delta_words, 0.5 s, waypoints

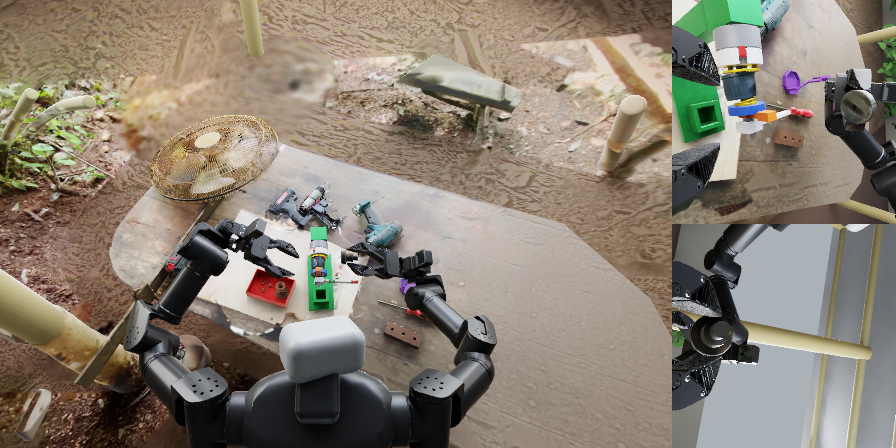R 64 1048 577, -87 -49 -7, 1 -17 99, 40. L -108 1139 592, 81 57 -14, -17 0 -99, 58. Camera 1357, 2 83 55, 100 -2 0

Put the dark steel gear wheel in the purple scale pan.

R right 68 up 46 away 15 tipaway 0 close 40 L right 0 tipaway 0 open 1
